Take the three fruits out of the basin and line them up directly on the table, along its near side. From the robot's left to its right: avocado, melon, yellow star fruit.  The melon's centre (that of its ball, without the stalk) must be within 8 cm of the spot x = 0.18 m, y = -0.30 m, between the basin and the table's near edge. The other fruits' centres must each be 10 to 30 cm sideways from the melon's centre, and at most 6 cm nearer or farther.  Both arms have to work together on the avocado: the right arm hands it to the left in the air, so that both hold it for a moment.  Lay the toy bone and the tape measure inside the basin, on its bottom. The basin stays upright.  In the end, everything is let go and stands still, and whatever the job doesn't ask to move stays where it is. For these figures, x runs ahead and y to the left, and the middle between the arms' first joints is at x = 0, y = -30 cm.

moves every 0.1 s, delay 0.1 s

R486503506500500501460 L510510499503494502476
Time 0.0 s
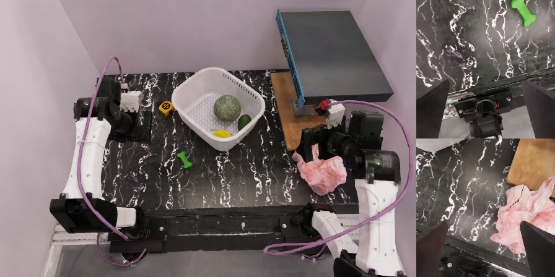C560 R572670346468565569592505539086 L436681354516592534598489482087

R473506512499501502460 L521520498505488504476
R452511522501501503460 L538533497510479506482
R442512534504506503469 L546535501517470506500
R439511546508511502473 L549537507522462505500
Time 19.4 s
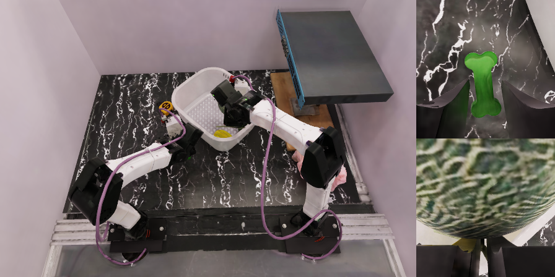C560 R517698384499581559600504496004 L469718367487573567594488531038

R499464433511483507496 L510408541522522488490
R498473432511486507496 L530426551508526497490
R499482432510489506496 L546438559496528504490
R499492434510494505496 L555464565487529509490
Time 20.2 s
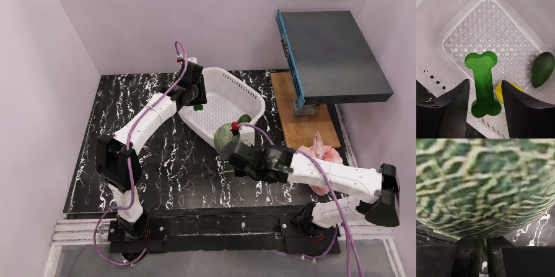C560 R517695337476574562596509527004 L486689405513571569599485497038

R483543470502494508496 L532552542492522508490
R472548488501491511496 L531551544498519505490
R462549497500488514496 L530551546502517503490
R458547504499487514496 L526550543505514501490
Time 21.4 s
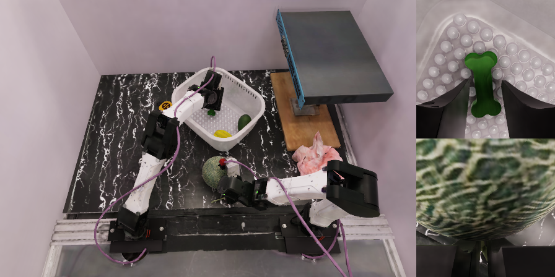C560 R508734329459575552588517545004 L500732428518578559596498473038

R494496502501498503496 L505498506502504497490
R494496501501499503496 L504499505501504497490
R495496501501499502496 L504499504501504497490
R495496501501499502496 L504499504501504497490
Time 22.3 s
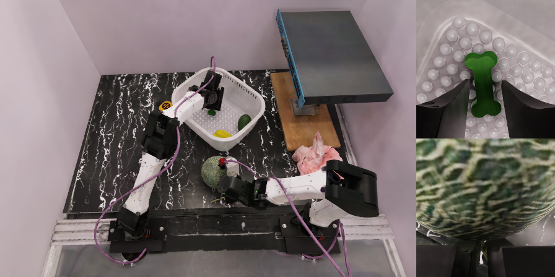C560 R507734329458574552587518545004 L500733429519578560596498472038

R495497501 L504495505501503497490
R496497501 L504495504501504497490
R497497501 L504496504501504497490
R498498501 L504495504501504497490
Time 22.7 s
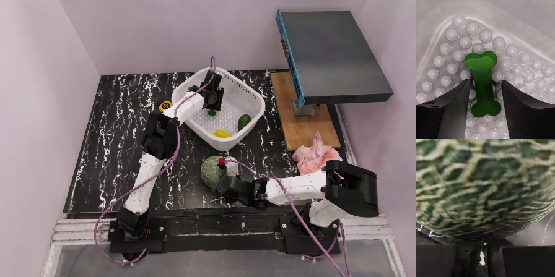C560 R507734329457574552587519546004 L500733429519578560596498472038

R498498501 L504495505501503497490
R498498501 L504496504501503497490
R498498501 L504495505501503497490
R498498501 L504495504501503497490
R498498501 L504495504501503497490
R498498501 L504495504501503497490
R498498501 L504496504501504497490
R498498501 L504495504501504497490
R498498501 L504496505501503497490
R498499500 L503495505501503498490
R499499500 L503495505501503498490
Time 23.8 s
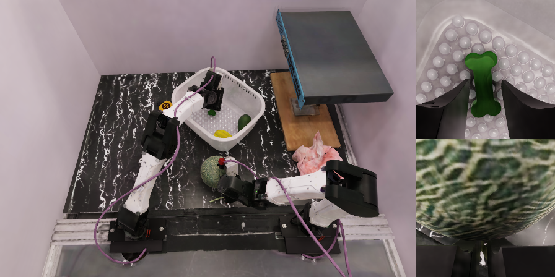C560 R507734329456573552587519546004 L500733429520578560596497472038

L504495505501503498490
R499499500501500501514 L504495505501502498522
R499499500501500501514 L503495505501502498522
R499499500500500501513 L503495504501502498521
R502501500 L503496504501502498500
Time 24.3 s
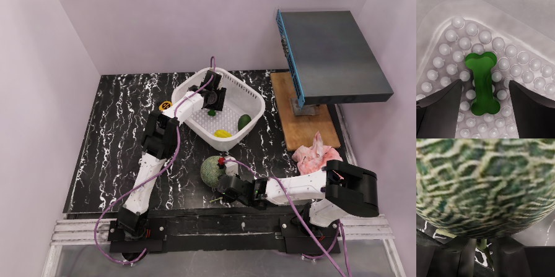C560 R506733330455572552586520546016 L500733429520578560596497472057

R503502499 L503496504501502498500
R503502499 L503496504501502498500
R504502499 L503496504501502498500
R508494495 L500482497501503498500
R512486491 L496468491501503498500
R517476486500500497500 L486445484501506500518
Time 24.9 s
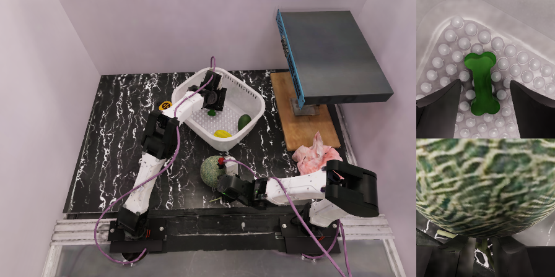C560 R505733330455572553586521546017 L500733429521578559596497471058

R522469484500501496500 L477422476500510501518
R528463482500503491540 L467402475501514501513
R533459484500505488540 L459396476502516500500
R539451500499505481540 L450406476501516500500
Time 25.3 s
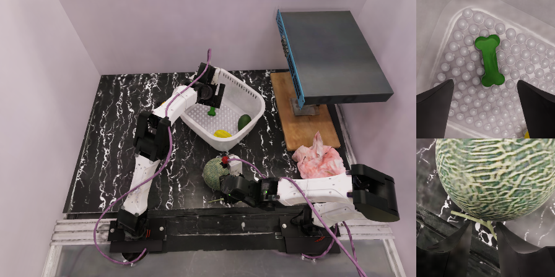C560 R507721326453571553585521548042 L494718424524579557593498464076

R545446515498504476515 L444420476500517500500
R542452539495499473510 L436437475499518499500
R538461553493493472500 L431448475498520497500
R530478559489486474500 L427463479500525494500
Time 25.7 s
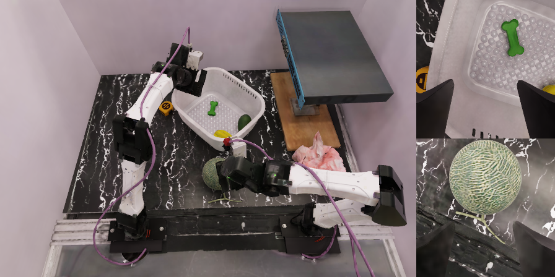C560 R511699335462573556589514543069 L475697422531578555589498454076

R519489556486480476500 L427474483502530491500
R509492555485476483500 L433494487506534488500
R502490556486475489500 L441509490509536486500
R498496557487474495500 L459531495509532486500
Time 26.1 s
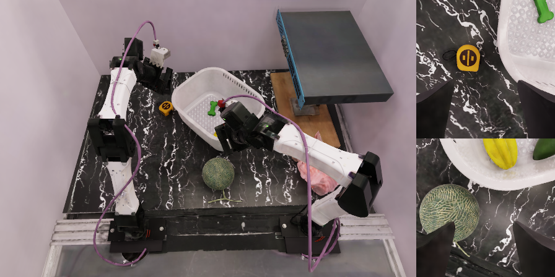C560 R514691361470583548587502550069 L445692422544574550579493439076

R495503557488474498500 L472555497506528488500
R498531544482472496500 L496571501501521490500
R500554532477470494500 L512571506500517492500
R500569509476474494500 L523549508502512494500
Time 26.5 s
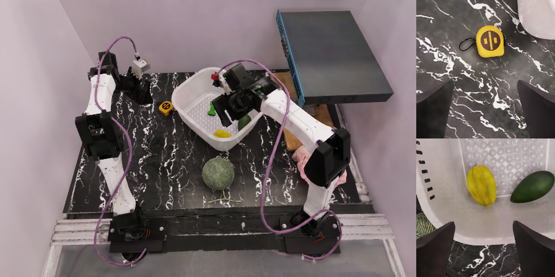C560 R512692386465586536576504564069 L430708422559569543566490426076

R498572493478479496500 L526529509504509495500
R495553482484486499500 L524510505504506495500
R492536482490490501500 L521502503503505495500
R493522485494494502500 L516501498501504494500
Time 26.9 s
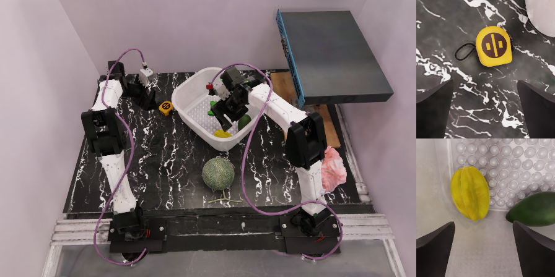C560 R513712390466593516566512575069 L433718425561568541562492422076

R494515487495496502500 L514502495499504494500
R495511486494497501500 L513503493498503494500
R496508486494497501500 L513503492498503495500
R497508485494497500500 L512503492497503495500
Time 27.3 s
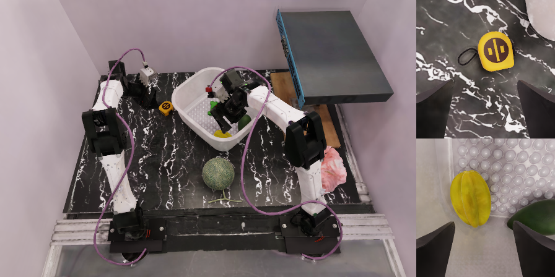C560 R512715390464592515564513576069 L434718426562566542561493421076

R497508485494498500500 L512502492497503495500
R498508485494498500500 L512500493498503495500
R498508484493498500500 L512500493498503495500
R498508484493498500500 L512500493498503495500
